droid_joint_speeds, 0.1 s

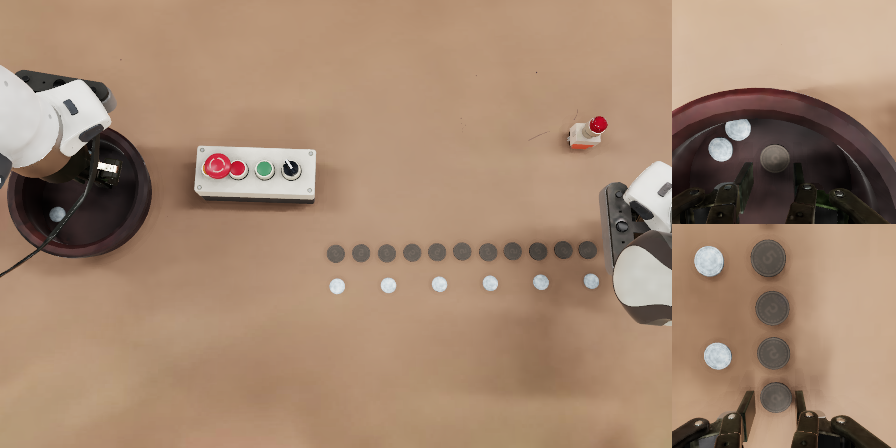R joints -4 9 -3 -155 1 163 -98, 401 -570 18, 0 0 -100, 100 3 0, 38. L joints -10 25 -22 -124 18 145 -35, 488 239 49, 1 0 -100, -13 -99 0, 38. Camera 267 -113 892, 18 -2 -98, 2 -100 2

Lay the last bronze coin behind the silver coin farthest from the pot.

[0.00, 0.00, 0.00, 0.00, 0.00, 0.00, 0.00, 0.57, 0.01, -0.01, -0.01, 0.00, 0.00, 0.00, 0.01, 0.57]
